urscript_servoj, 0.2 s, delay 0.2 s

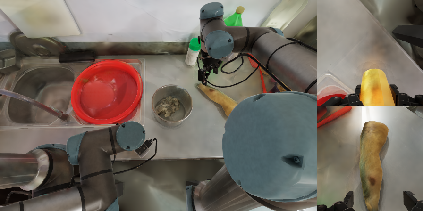R joints 87 -72 100 -104 -105 -47, 516 -270 300, -24 -25 -94, -72 69 0, 84. L joints 16 -106 145 -120 -76 -121, 256 125 236, 18 23 -96, -71 70 3, 52. Camera 108 -2 938, 39 -3 -92, -2 -100 2
servoj([1.5180, -1.2645, 1.7401, -1.8094, -1.8338, -0.8246]) # right
rq_move(9) # right
servoj([0.2778, -1.8414, 2.5322, -2.0897, -1.3251, -2.1052]) # left
rq_move(105) # left

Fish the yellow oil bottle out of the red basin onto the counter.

servoj([0.0184, -1.6892, 2.5073, -1.8742, -1.0971, -2.4627]) # left
rq_move(220) # left
